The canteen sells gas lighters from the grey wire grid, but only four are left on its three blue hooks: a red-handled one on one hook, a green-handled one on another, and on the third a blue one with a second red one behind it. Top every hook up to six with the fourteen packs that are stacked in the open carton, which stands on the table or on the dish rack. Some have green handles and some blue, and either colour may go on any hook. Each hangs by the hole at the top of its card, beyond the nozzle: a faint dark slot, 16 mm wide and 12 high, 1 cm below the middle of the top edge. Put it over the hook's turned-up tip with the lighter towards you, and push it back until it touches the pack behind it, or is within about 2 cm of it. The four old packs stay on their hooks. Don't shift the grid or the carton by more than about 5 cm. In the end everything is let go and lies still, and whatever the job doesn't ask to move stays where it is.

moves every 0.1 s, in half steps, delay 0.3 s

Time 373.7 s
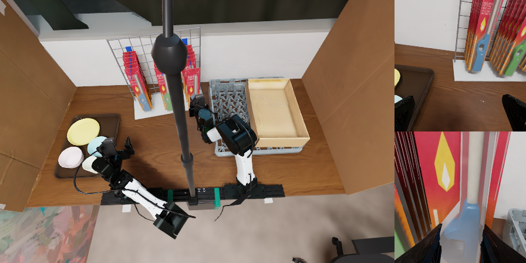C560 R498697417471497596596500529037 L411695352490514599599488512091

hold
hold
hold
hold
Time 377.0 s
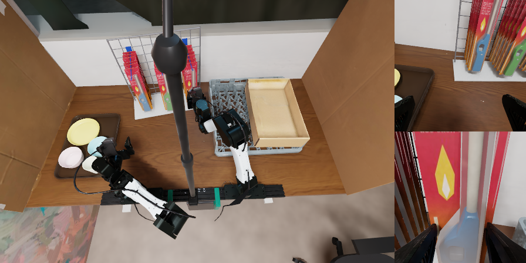C560 R495699432471497596596500529050 L411695352490514599599488512091

R506468437506502504523
R520474413503502503511
R530468406
R534474425
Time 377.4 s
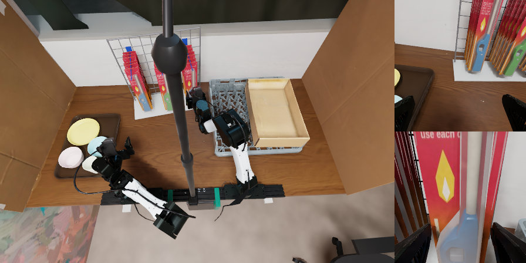C560 R495699431471496596596500529067 L411695352490514599599488512091

R542486431498504501500
R543492433497502499500
R541486434497502499500
R531484448
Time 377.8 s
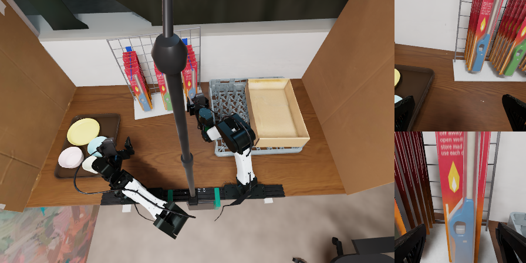C560 R499696418471494595596501530072 L411695352490514599599488512091

R527486455
R524494458
R523494461
R520490464
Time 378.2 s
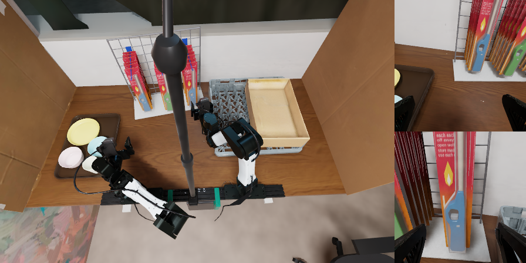C560 R504695410471496596596500529072 L411695352490514599599488512091

R518490467
R519492468500502500500
R518492471
R515496474497502499500
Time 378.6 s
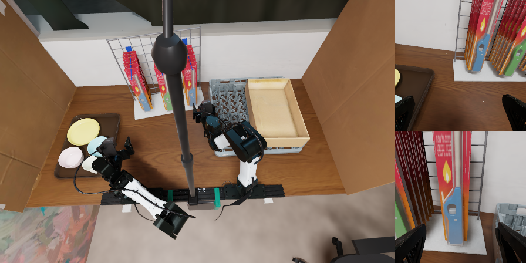C560 R506695407471496596596500529072 L411695352490514599599488512091

R515502474
R511504477
R510506480
R509500482
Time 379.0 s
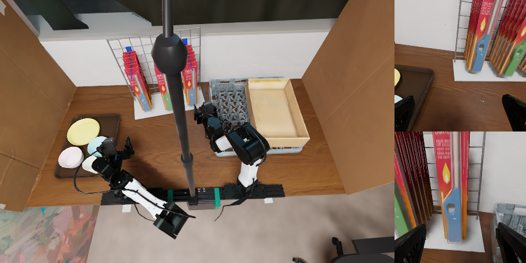C560 R508694404471496596596500529072 L411695352490514599599488512091

R510500484
R508500485
R508500485
R506498487
R504498492
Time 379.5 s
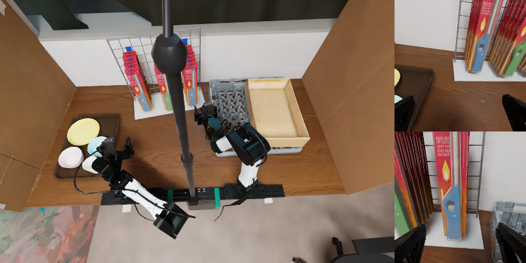C560 R508695403471497596596500529072 L411695352490514599599488512091

R503500497
hold
hold
hold
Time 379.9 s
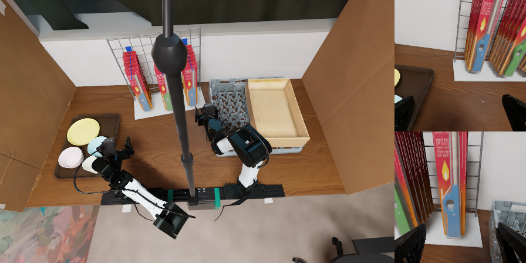C560 R509695402472497596596500528072 L411695352490514599599488512091

hold
hold
hold
hold
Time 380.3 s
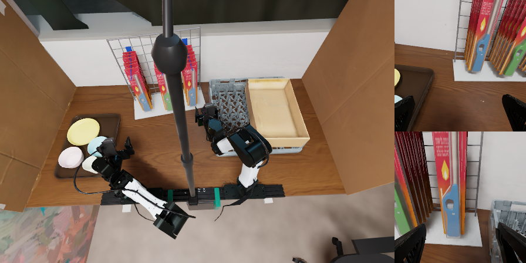C560 R509695402472497596596500528072 L411695352490514599599488512091

hold
hold
hold
hold
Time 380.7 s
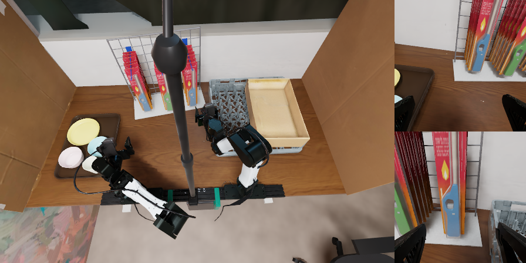C560 R509695402472497596596500528072 L411695352490514599599488512091

hold
hold
hold
hold
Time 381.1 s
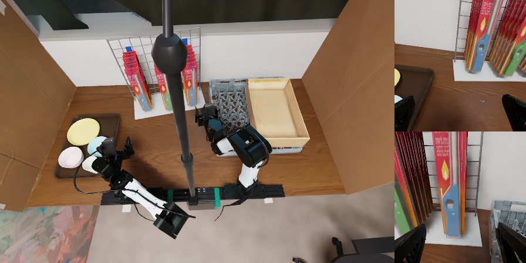C560 R509695402472497596596500528072 L411695352490514599599488512091

done
